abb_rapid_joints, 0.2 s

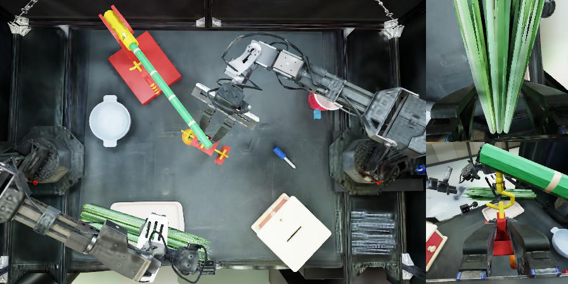R joints -31 15 -3 74 86 -103, 38 7 301, -83 48 -28, 50 87 1, 12. L joints -31 8 6 1 74 -19, -195 135 152, 1 -1 -100, -97 22 -1, 51. Camera -6 4 1005, 6 -2 -100, 0 -100 2
T_ROB_R: MoveAbsJ [-31.1,15.4,-3.0,74.3,86.5,-103.1], vmax, fine, tool0;
T_ROB_R: g_MoveTo 11.5;
T_ROB_L: MoveAbsJ [-31.4,8.5,5.9,0.9,73.7,-19.3], vmax, fine, tool0;
T_ROB_L: g_MoveTo 51.1;

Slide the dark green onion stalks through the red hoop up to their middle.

T_ROB_R: g_MoveTo 0.0;
T_ROB_L: MoveAbsJ [-32.8,2.0,10.0,5.8,69.2,-13.6], vmax, fine, tool0;
T_ROB_L: g_MoveTo 39.6;
